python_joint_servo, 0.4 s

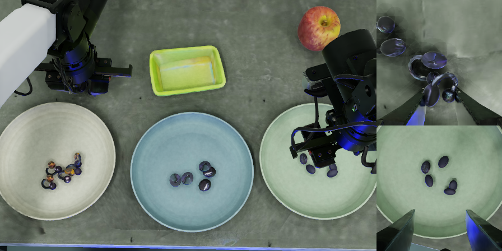R joints 20 90 72 -70 0 0, 264 -211 109, -1 0 -100, 32 -95 0, 45. L joints -17 123 94 -60 -1 -15, 390 183 14, -2 0 -100, -4 -100 0, 24. Camera 26 6 866, 34 0 -94, 3 -100 1
right.servo_j([0.351, 1.575, 1.262, -1.229, 0.000, 0.009])
right.gripper.move(0.045)
left.servo_j([-0.299, 2.148, 1.636, -1.043, -0.015, -0.256])
left.gripper.move(0.024)

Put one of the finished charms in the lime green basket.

right.gripper.move(0.044)
left.servo_j([-0.301, 2.099, 1.785, -1.240, -0.016, -0.258])
left.gripper.move(0.017)
